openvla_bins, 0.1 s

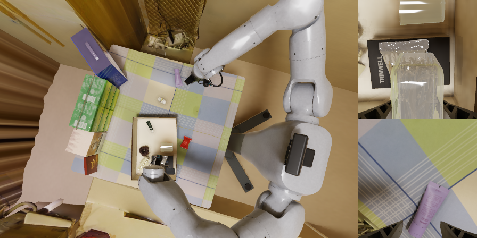R 75 -208 956, -16 1 99, -79 59 -14, 26. L -87 243 928, 1 6 100, 100 4 -1, 28. Camera 1134, 0 -7 -100

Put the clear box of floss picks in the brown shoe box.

128 128 128 128 128 128 85 118 112 140 129 127 126 0
